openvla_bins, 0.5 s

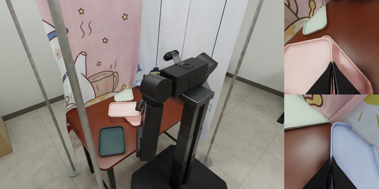R 41 -79 1594, -59 38 72, 25 -76 60, 4. L -19 106 1315, -28 19 94, 94 24 23, 4. Camera 892, 0 -83 -56

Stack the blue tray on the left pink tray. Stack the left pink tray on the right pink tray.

131 143 95 127 117 122 0 161 137 116 128 150 144 0
